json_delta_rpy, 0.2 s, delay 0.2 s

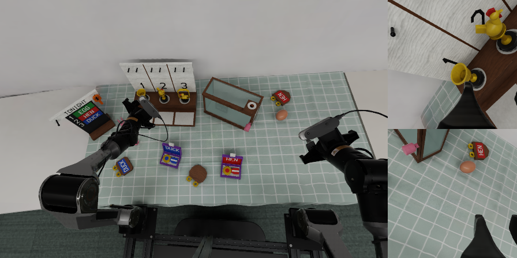R 221 -298 249, 61 -1 -79, 40 -86 32, 34. L 415 282 142, 85 0 -53, -45 -53 -72, 44. Camera 0 0 850, 39 10 -91, 2 -100 -9

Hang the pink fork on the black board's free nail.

{"left": {"position": {"x": -17.2, "y": 7.0, "z": -17.0}, "rotation": {"roll": 11.3, "pitch": 7.6, "yaw": -9.7}, "grip": 0.39}}
